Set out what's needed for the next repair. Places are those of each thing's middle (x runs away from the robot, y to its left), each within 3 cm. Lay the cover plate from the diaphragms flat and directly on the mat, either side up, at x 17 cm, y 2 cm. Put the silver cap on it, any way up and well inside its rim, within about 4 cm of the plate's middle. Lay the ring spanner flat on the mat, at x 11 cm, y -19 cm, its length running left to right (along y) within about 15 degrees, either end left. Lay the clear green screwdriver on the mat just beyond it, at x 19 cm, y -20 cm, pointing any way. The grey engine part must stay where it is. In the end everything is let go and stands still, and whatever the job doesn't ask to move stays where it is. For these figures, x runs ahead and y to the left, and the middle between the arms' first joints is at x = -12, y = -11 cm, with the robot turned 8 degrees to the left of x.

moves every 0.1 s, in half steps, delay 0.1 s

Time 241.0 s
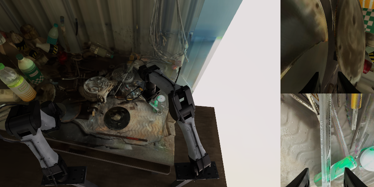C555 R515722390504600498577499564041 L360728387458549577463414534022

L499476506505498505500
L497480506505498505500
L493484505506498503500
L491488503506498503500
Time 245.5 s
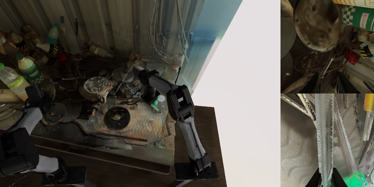C555 R515731389504600497578499563013 L364696382463564568454424546022

hold
hold
R500498500500500500504
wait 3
R508486491
R515474482
R521444473
R524414464
R517408450504488503490
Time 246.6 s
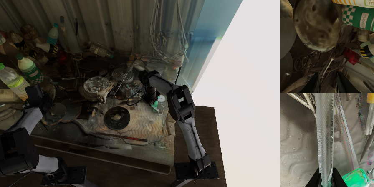C555 R516730387505600495578499563013 L364696382463564568454424546022

R508410441507476505490
R500436427507462505504
R487460421509452508500
R477480419509446510500
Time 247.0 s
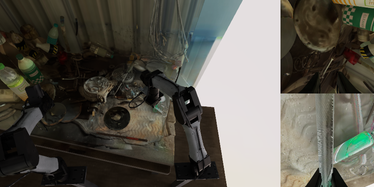C555 R519721378505600494572500569013 L364696382463564568454424546022

R475486423510444510500
R473484432514444515500
R472482436516444515500
R473482434515444517500
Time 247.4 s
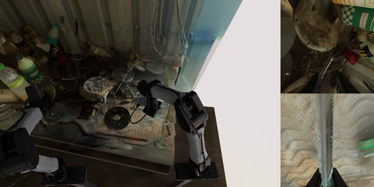C555 R517723363506600494552502586013 L364696382463563568454424546022

R471482434513444516490
R473488434512446514490
R474492441512450514504
R480492462512464514500
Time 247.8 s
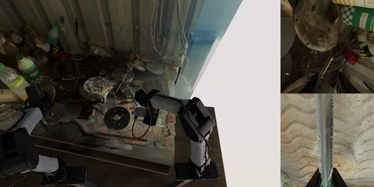C555 R514724351503600496527503596013 L364696382463563568454424546022

R484502475510474512500
R486510487510480512490
R486512489510484510490
R487512494509486510504
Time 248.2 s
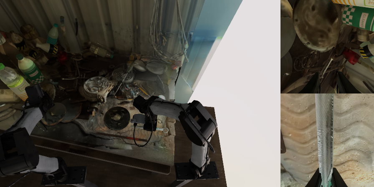C555 R513727346502600497515502599013 L364696382463563568454424546022

R488508500509490510500
R489508504509494510500
R493510503507494507490
R494512501505494507490
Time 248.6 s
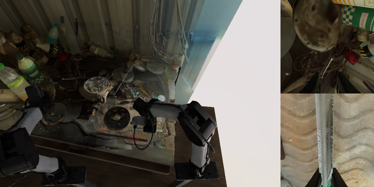C555 R512730346500600499513501599013 L364696382463563568454424546022

R494514501505496505504
R496518499503496505500
R498516498501496504500
R499512496502496502490
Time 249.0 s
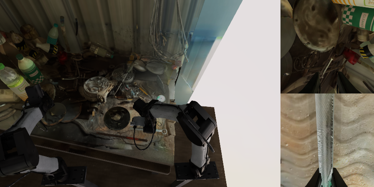C555 R511731346498600500512500599013 L364696382463563568454424546022

R499506496502496502504
R498504498
R499502496
R499502496502496502490
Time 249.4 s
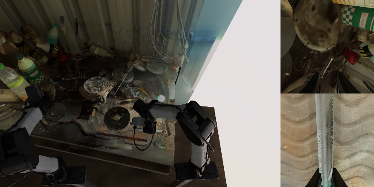C555 R511732346498600500512500599013 L364696382463563568455424546022

R499502496
R498500498502496502504
R496496499
R498494500
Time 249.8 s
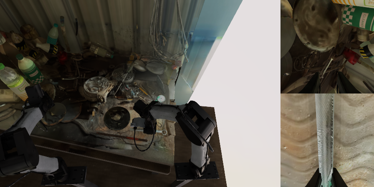C555 R511733346498600500511500599013 L364696382463563568455424546022

R500494500502500502490
R500494500
R500494500502500500504
R500494500
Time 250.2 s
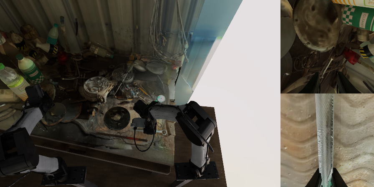C555 R511733346498600501510499599013 L364696382463563568455424546022

R500496502
R500494502500502500490
R500496502
R500496502500502500532
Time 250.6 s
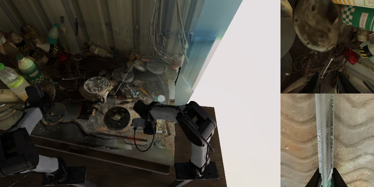C555 R511733346498600501510499600013 L364696382463563568455424546022

R499496504500502500532
R499496504500502500524
hold
R499502504
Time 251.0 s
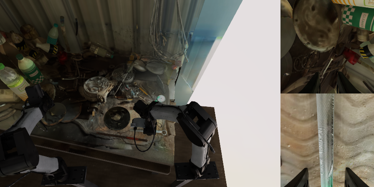C555 R511732345498600501510499600044 L364696382463563568455424546022

R497502504
R499502504
R500504502
R500504500
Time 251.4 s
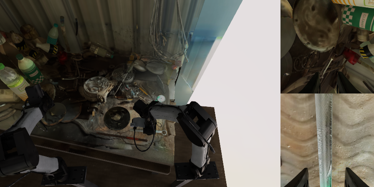C555 R511732346497600501510499600044 L364696382463563568455424546022

R503476505500506500500
R505446509500514500500
R508440522500528500500
R513442529500540500500
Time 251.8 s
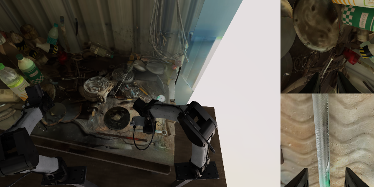C555 R510729347497600501513499599044 L364696382463563568455424546022

R519456532498550498500
R524466528496552497500
R521472530496554497500
R521478532497554495500
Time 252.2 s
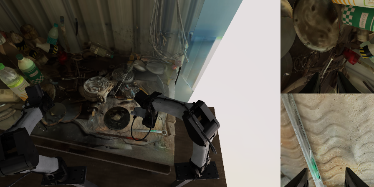C555 R512721353496600503535499594044 L364696382463563568455424546022

R521486534495554495500
R520496536495554495500
R524508537493556495500
R524512539493556495500
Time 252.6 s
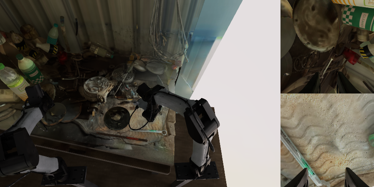C555 R514717359497600503559499581044 L364696382463563568455424546022

R521512542495556495500
R519514544497554495500
R519514542497554495500
R521514544497554495500
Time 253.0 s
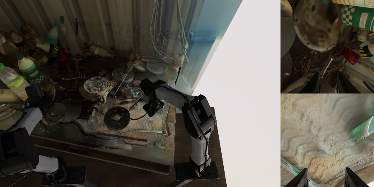C555 R517717365498600502578500562044 L364696382463563568455424546022

R521514546497556495500
R521514546497556495500
R521516544495556495500
R521516544495554495500
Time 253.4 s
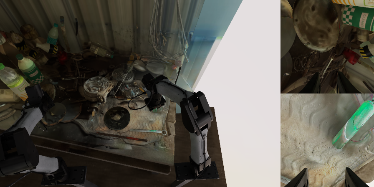C555 R519717372498600502592501539044 L364696382463563568455424546022

R523516544495556495500
R522516540495554495500
R518516525497540495500
R517516521495536495500
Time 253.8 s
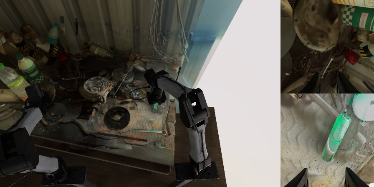C555 R521718380499600501599501513044 L364696382463563568455424546022

R515518519495534495500
R514518525497534495500
R513520518497526495500
R513524508497522495500
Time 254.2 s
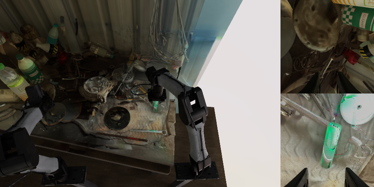C555 R522718383499600501600501497044 L364696382463563568455424546022

R509528506497522495500
R508532503497524495500
R507536505497524495500
R509538506497524495500
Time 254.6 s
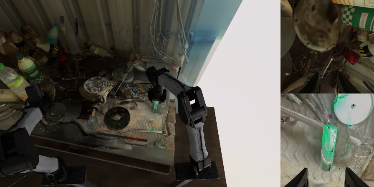C555 R522719383499600500599500487044 L364696382463563568455424546022

R509532506499516496500
R510528504499510496500
R508526501499506496500
R508526499497504495500
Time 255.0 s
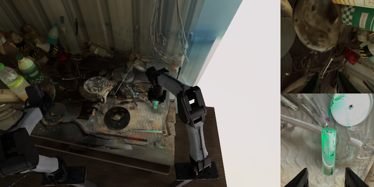C555 R522720384499600500598501480044 L364696382463563568455424546022

R509526497497502495500
R511524498497502495500
R509516497
R506506501
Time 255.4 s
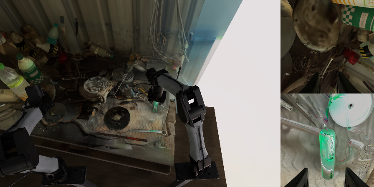C555 R522723383500600499598500479044 L364696382463563568455424546022

hold
hold
hold
hold
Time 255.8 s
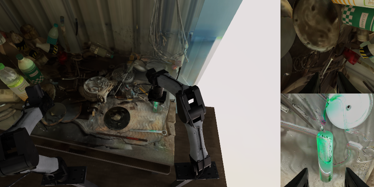C555 R523724384501600499598499478044 L364696382463563568455424546022

R498514502
R498524502
R495532503500498498500
R496532501
R495526503
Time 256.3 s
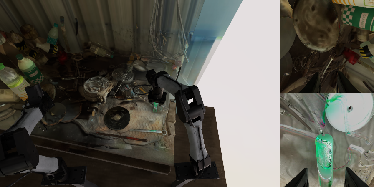C555 R523727384502600499598498478044 L364696382463563568455424546022

R497520504
R495518503
R496520501
R496522499
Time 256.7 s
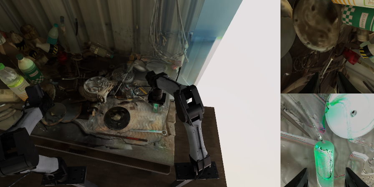C555 R523730384502600499598498478044 L364696382463563568455424546022

R498520500
R496512499
R496506499
R496502499
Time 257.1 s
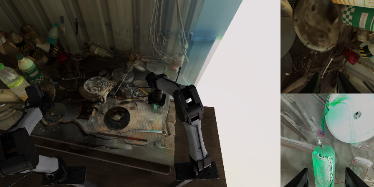C555 R523732384502600499598498478044 L364696382463563568455424546022

hold
hold
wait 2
R498502498498498500470
R498502500498498500470
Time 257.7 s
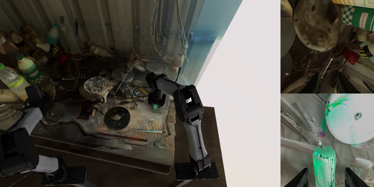C555 R523732385502600499598498478037 L364696382463563568455424546022

R498502500498498500483
R498500500500500502494
R498500500500500502493
R498500500500500500493
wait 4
R498486486
R499470471
R499450449498492500490
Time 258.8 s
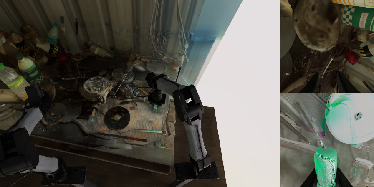C555 R523732384502600499598498478021 L364696382463563568455424546022

R498430429498488502490
R495432432502474502504
R491438448505462505500
R488454461507452507500
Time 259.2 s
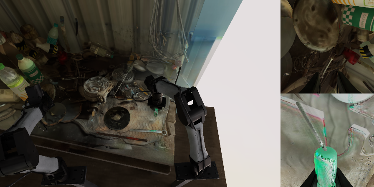C555 R523728375504600496599495486020 L364696382463563568455424546022

R488468463505446505500
R488472463505444507490
R485468469507444507490
R485464471509442510504
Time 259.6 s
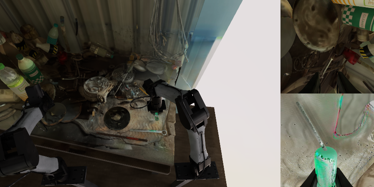C555 R522728368506600494599495510020 L364696382463563568455424546022

R482464473510442510500
R484468473509444510500
R484474475509448510500
R487486484509458510490
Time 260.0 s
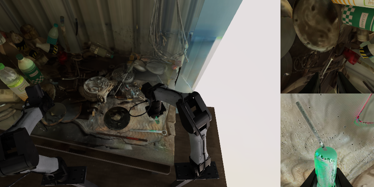C555 R521727362505600495593497536020 L364696382463563568455424546022

R490496490509468510504
R488494498509478510500
R489492504510486510500
R486492508510490510500
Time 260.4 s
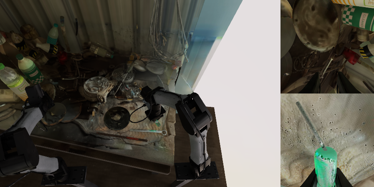C555 R521730360505600495587497549020 L364696382463563568455424546022

R491494507509494510490
R491494507509496508490
R491498507507496507504
R491500505505496507500
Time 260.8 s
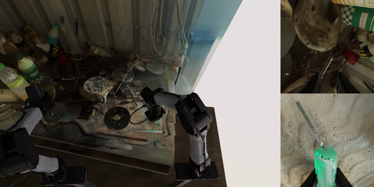C555 R521732360504600497586498551020 L364696382463563568455424546022

R493498503505498507500
R494498501503498505490
R496496499503498505490
R496496499503498505504
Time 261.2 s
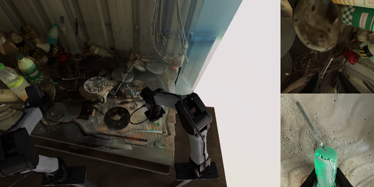C555 R520732361503600498586498551020 L364696382463563568455424546022

R496496497
R496496499
R496496499
R498494500502498502490
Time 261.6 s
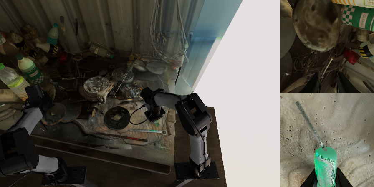C555 R520732361503600499586498551020 L364696382463563568455424546022

R498494500
R498494500502498502504
R498494500
R498494500
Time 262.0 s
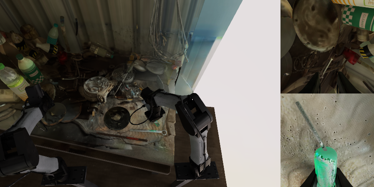C555 R520732361502600500586498552020 L364696382463563568455424546022

R498496500
R498496500500500500490
R498496500500500500504
R498496500
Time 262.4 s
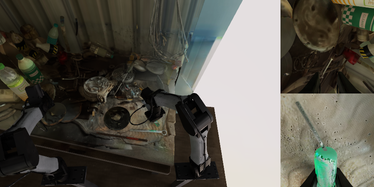C555 R520732361502600500585498552020 L364696382463563568455424546022

R500496500500500500531
R500496500500502500531
R500496500500502500519
R500496502
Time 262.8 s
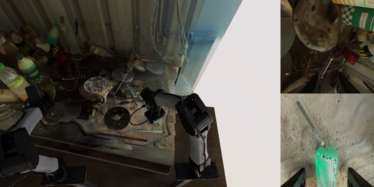C555 R520732361502600500585498552050 L364696382463563568455424546022

R500496502
R500496502
R499496504
R499498504
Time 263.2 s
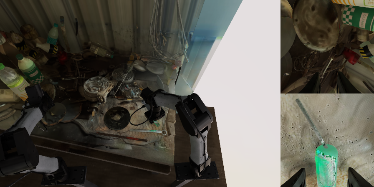C555 R520732360502600500585498552050 L364696382463563568455424546022

R504452503
R508404503504500503500
R531370499513500508500
R556362493522500514500
R584374482524500514500
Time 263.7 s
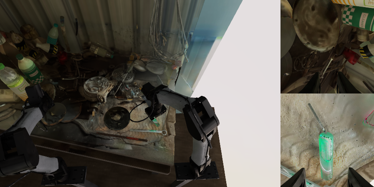C555 R520718361498600506585499552050 L364696382463563568455424546022

R599394476522498512500
R568446479510496504500
R535488486500494500500
R507520493492492497500
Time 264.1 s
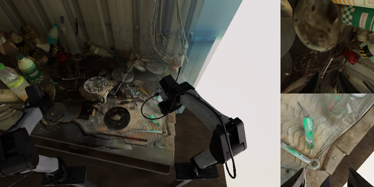C555 R534698359490597521587498549050 L364696382463563568455424546022

R501528496492494497500
R502526498492496497500
R502526500492496497500
R502522502494498497500
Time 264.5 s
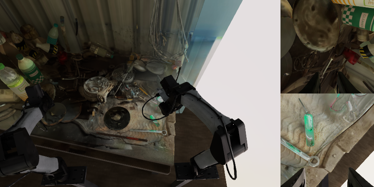C555 R534698358490598519586499551050 L364696382463563568455424546022

R500514502
R499504504
R499498506
R499498504
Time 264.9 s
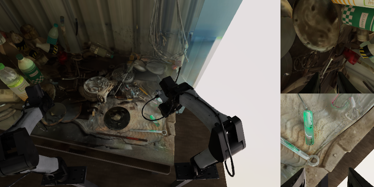C555 R534701358491598516585499552050 L364696382463563568455424546022

hold
hold
hold
hold
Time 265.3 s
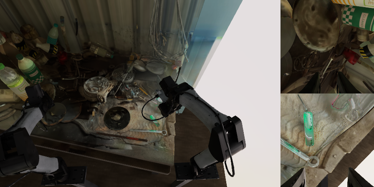C555 R534701358491598517585499552050 L364696382463563568455424546022

hold
hold
hold
hold
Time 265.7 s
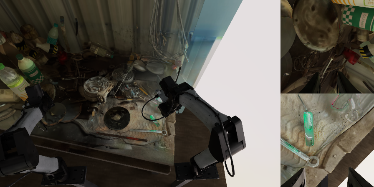C555 R534701358491598517585499552050 L364696382463563568455424546022

hold
hold
hold
hold
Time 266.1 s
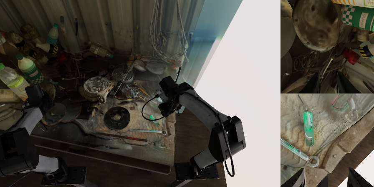C555 R534701358491598517585499552050 L364696382463563568455424546022

hold
hold
hold
hold
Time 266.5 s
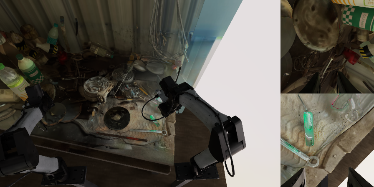C555 R534701358491598517585499552050 L364696382463563568455424546022

done
